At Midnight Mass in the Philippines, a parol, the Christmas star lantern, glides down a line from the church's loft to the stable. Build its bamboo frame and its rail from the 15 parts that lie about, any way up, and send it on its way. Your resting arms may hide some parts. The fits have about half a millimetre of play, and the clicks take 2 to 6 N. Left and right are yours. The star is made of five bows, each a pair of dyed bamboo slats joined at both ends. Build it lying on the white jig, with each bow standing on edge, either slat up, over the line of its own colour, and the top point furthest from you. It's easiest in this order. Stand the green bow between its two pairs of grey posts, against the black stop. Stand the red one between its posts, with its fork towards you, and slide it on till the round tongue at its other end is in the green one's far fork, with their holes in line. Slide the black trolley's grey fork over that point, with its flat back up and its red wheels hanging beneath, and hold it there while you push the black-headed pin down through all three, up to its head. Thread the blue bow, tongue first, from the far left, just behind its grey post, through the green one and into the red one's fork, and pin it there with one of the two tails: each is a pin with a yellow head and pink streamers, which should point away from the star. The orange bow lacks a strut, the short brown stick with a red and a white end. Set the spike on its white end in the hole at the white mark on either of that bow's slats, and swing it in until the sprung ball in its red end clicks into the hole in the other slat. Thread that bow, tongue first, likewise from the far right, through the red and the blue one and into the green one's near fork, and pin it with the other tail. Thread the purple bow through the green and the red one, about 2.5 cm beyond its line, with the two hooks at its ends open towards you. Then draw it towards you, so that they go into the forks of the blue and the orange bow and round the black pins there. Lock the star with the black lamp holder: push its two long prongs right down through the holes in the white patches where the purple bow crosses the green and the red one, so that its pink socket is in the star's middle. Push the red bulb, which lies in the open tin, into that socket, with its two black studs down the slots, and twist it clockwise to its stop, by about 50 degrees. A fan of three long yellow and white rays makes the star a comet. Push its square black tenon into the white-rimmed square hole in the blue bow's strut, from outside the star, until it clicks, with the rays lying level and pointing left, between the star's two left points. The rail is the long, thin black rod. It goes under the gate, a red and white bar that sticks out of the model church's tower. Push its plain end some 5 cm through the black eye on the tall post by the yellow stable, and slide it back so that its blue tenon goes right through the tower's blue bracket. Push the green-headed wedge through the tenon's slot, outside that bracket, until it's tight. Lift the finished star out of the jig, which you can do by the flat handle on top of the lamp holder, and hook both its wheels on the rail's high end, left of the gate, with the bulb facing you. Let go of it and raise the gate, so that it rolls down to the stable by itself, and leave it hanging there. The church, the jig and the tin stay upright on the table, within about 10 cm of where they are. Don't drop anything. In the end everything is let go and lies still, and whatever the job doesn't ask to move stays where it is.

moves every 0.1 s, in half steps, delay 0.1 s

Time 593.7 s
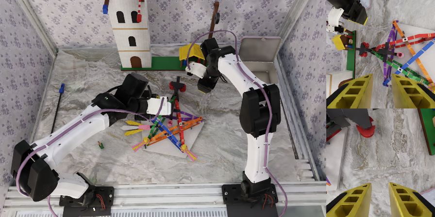C561 R540717396490598517546489588025 L489690357552574543500550413026

R568486574519490494500 L491530514518482513500
R557484565516492494500 L481542509511484515500
R560480562517490492500 L482554513509482513500
R561474558517488492500 L489562515511480512500
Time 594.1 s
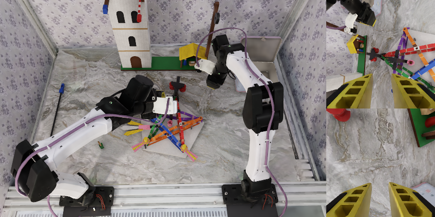C561 R550718402493598520544485588025 L495686361554565554505561421026

R574472560517488489500 L502572517512480510500
R564474555516492491500 L494570514508482512500
R567476550515490489500 L489562515511480509500
R568476544512490489500 L489554515513478505500
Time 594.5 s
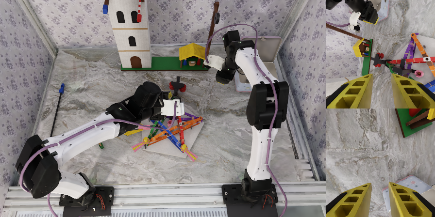C561 R561717407496597524542480589025 L502689363556556561511568428026

R580474546513488488500 L497558511514478503500
R569474540510492491500 L488560511508478506500
R574476533509490489500 L483556508508478506500
R574478530509490489500 L481550506510476502500
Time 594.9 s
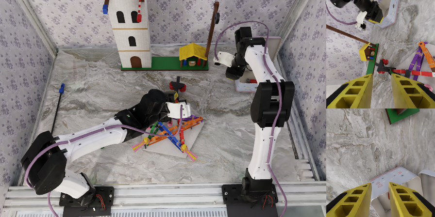C561 R572715413499596528539475588025 L507690364557545568519574435026

R585478528508488488500 L487552501511476498500
R570480523506492489500 L480558502506478503500
R574486522502492487500 L477554502507476499500
R574496513499490487500 L476546498509474495500
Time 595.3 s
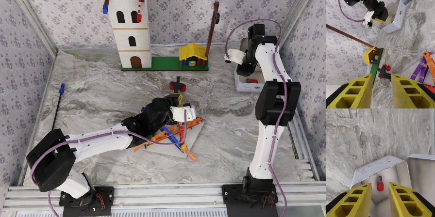C561 R584713415502595531536470588025 L512690363558534574529576442026

R576500512496490487500 L478550493510474493500
R559526502485492492500 L477550486510472488500
R535540503480492496500 L470544485511470485500
R511542498480492499500 L464540490508472488500
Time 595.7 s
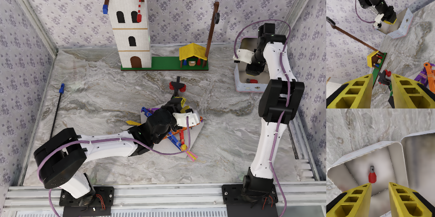C561 R594717418505596528534472590025 L515691359558520579542576450026

R500542489477494502500 L457532488508472485500
R499530490479496501500 L451530488505472485500
R500520494484496501500 L451538485503474486500
R499512490487496501500 L452540487500476492500
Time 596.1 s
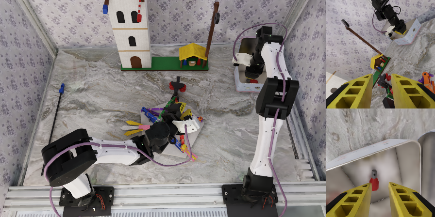C561 R594725418504598519533481592025 L515689354556505582556571457026

R498504486489496500500 L449542492499476496500
R499492493494496500500 L449544495496476498500
R500490497 L451548497496478501500
R502492496 L452552498493480504500
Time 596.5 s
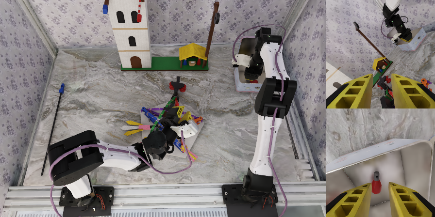C561 R594726417503599516533484593025 L514687351553495585567564462026

R500492497 L452556495493480507500
R499496496 L456556500493482510500
R500500494 L460558504491484517500
R500502494 L463562510489484521500
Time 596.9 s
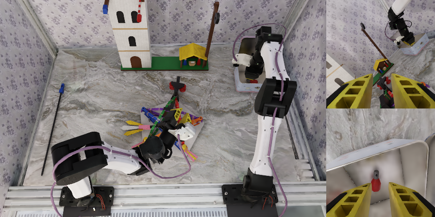C561 R594725417503599515531485594025 L512686349551490585572559464026

L464562511489484524500
L466564510490486525500
L466564510490486525500
L473558509492488524500
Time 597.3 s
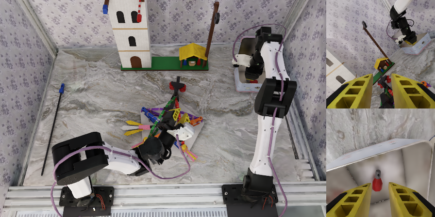C561 R594725416503599514531485594025 L510689350549492587572560465026

L483544508494492520500
L491534508494494517500
L495530507494498517500
L498526504497500514500
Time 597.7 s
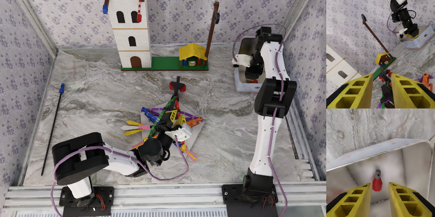C561 R594725416503599514531485594025 L508692350546495589571562467026

L501516501498500510500
L500508500
hold
hold
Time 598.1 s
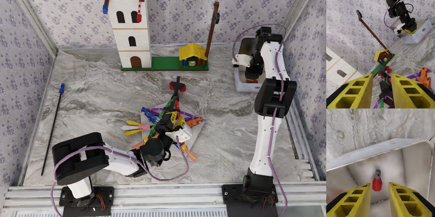C561 R594725416503599514531485594025 L508694350546499589568564466026

hold
hold
R500518506500498500500
R500532508
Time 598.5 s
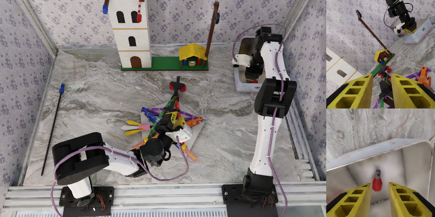C561 R594725416503599514531485594025 L508694350546499589568565466026

R500538508499496501500
R500540508 L500496500
R500536508
R500530508500498500500
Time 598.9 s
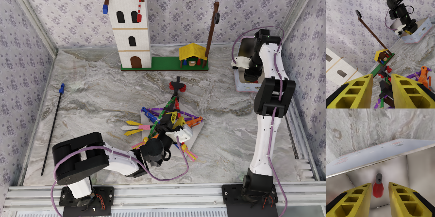C561 R594730416503599512530488595025 L508694350546499589568565466026

R501524510
R501522510
R501518510
R501520507503498500500
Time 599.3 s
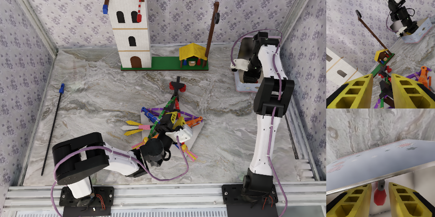C561 R594733416503599511530489595025 L508694350546499589568565466026

R501520504500498500500
R501512507
R501512507
R501506507
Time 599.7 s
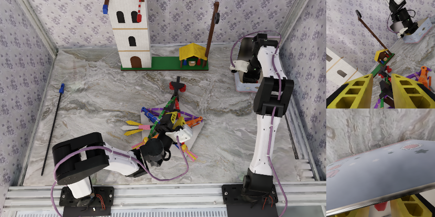C561 R594736415502600509530491595025 L508694350546499589568565466026

R501500510
R501500510
R501500510
R501500510
R500500508
R500500506
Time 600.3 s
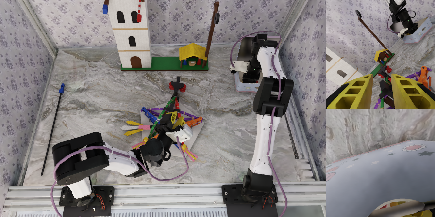C561 R594736416502599510530490595025 L508694350546499589568565466026

R501498504
hold
hold
hold
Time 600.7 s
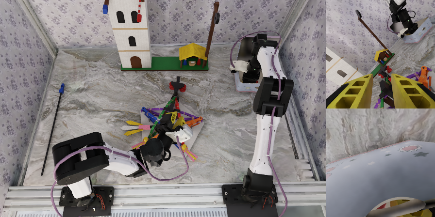C561 R594736416503599511529489595025 L508694350546499589568565466026

R500500500500500500475
R500500500500500500475
R500500500500500500489
R500500500500500500489
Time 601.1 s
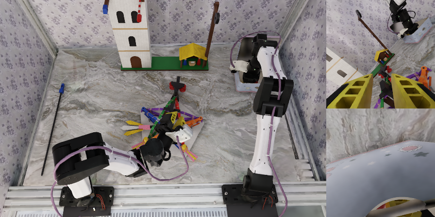C561 R594736416503599511529489595011 L508694350546498589568565466026

R500500500500500500489
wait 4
R500478500503500500490 L500500500500500500522
R500458500 L500502500499500501522
R500430500510500499490 L500502500499500501513
R497404497513500499490
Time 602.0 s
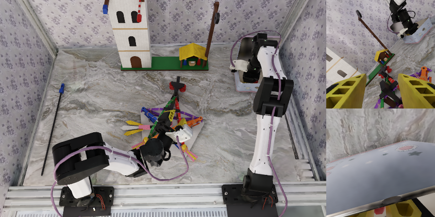C561 R594733418503599514529486595011 L508694350546498589568565466047

R498420486508502500490
R496390487520502498490
R496368487530502497490
R496360493537502496490
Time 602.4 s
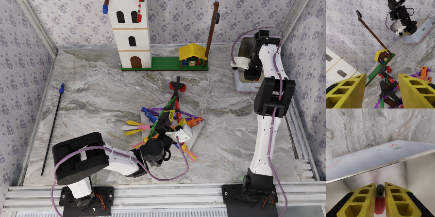C561 R594728416503599515529484594011 L508694350546498589568565466047

R472372502538512506490
R445396505532522517490
R446432501520520519490
R427452494512526527490
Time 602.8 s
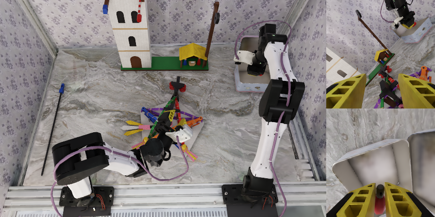C561 R592715415503596527535473590011 L508694350546499589568565466047

R409460486507532534490
R393456479503538541490
R386448474502542544490
R388442470499544547490
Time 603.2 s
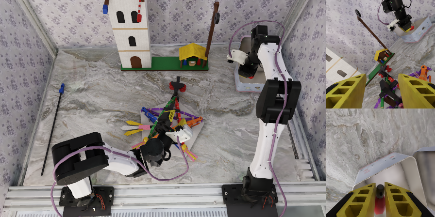C561 R579716413494597525550481585011 L508695350546499589567566466047

R393444463494546546490
R396446460491546546490
R394450453487546545490
R395450447483544543490
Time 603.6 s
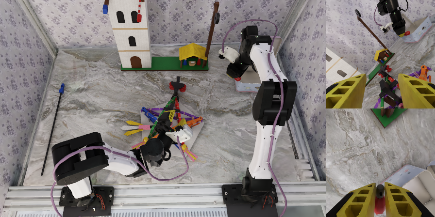C561 R566715410482596522568496573011 L508695350546499589567566466047

R396446446481544542490
R399446441478544542490
R404448434473544541490
R405448429469544540490
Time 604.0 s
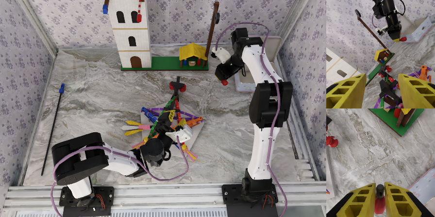C561 R552713404471594518580514559011 L508695350546499589567566466047

R408448427467544538490
R411448421463544537490
R413446417462542535490
R416444420460542534490
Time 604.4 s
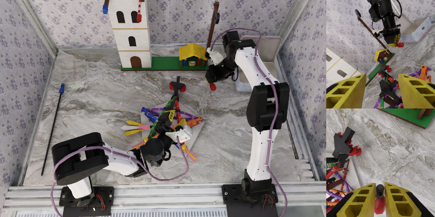C561 R541712397461591510586533540011 L508695350546499589567566466047

R419444417459542532490
R421446415456540529490
R424446412453540529490
R427444409451538526490
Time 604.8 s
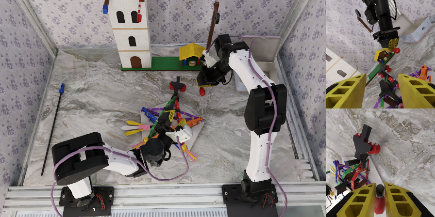C561 R530710389452588502586547517011 L508695350546499589567565466047

R432444408451538523490
R451448426462528518490
R456450429464526517490
R462450432465524516490
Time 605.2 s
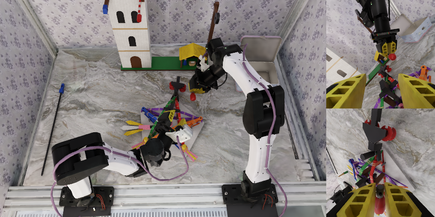C561 R522707382446584495584554497011 L508695350546499589567565466047

R462452429465524516490
R469454436471518513490
R473452441475516512490
R475454447478514512490
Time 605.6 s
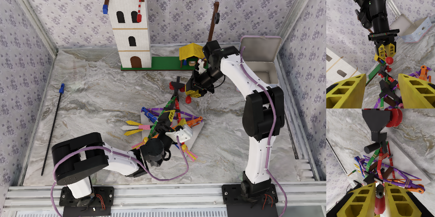C561 R518706378442581490581556483011 L508695350546499589567565466047

R477456445477512510490
R477456445480510510490
R478456447480510510490
R480456445480510510490
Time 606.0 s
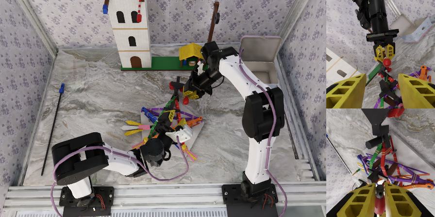C561 R516706375440579488579556475011 L508695350546499589567565466047

R480456448480510510490
R482458451483508508490
R486460456486506508490
R492460459490504507490
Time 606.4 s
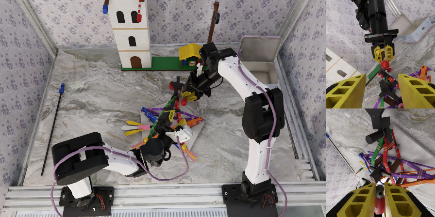C561 R514705374439578486578555470011 L508695350546499589567565466047

R493460460490502507490
R493460460493502507490
R495460462493502507490
R494464467494500505490
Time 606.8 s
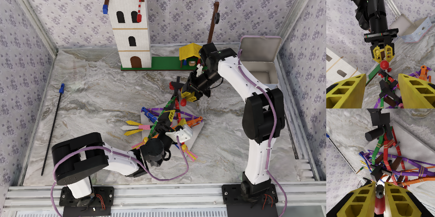C561 R514703371438577485577555468011 L508695350546499589567565466047

R494476479496500504490
R498494489
hold
R501504501
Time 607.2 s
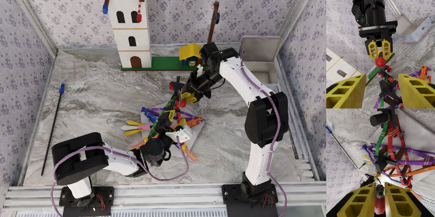C561 R513699368437576484576556467011 L508695350546499589567565466047

R501504501
R501504501
R501504501
R501504501
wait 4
L509496516507502505491
L516494529514502509491
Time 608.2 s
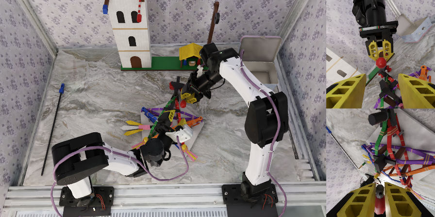C561 R513700368437576483576556467011 L508695350546499589568565466044

L518494532516502512494
L523510528512504513500
L522518521508506514500
L522518518505504512500
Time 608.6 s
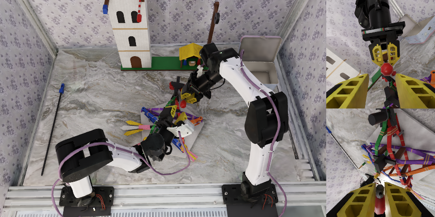C561 R513700368437576483576556467011 L509693356545496589566568470039

L518516513504504510500
L516516512502504509500
L515516513502504509500
L515518519501502507500
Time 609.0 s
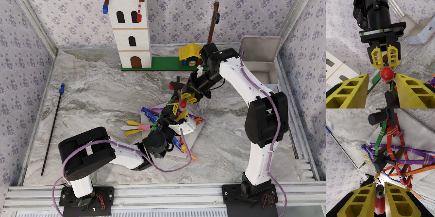C561 R513700368437576483576556467011 L510692358545495589566569470039

L516520518501502507500
L515520513501502507500
L509520510501502507500
L507520507502500509500
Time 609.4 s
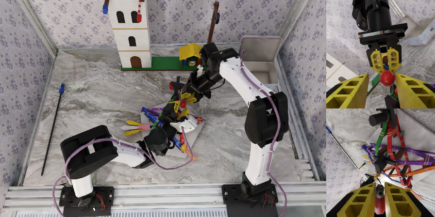C561 R513700368437576484576556467011 L512692359545494589566569470039

L507520507501500507500
L505520506501500507500
L505518506501500507500
L504516504501500507500
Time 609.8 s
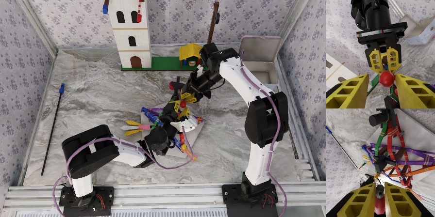C561 R513700368437576484576556467011 L512694360545495589566570470039

L504506502
hold
hold
hold
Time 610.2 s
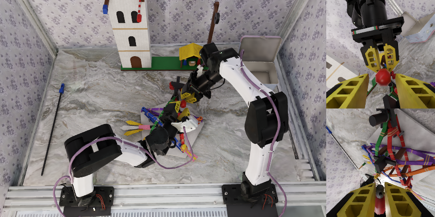C561 R513700368437576484576556467011 L512694360545496589564571471039

hold
hold
hold
L501502499500500500461
L500502500500500500461
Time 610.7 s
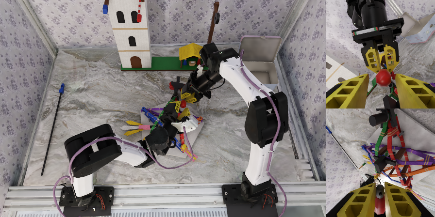C561 R513700368436575484576557467011 L512695360546496589564571471023

L499500499500500500478
L499500499500500500478
L497500500500500500478
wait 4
R500500500500500500514
R500500500500500500513
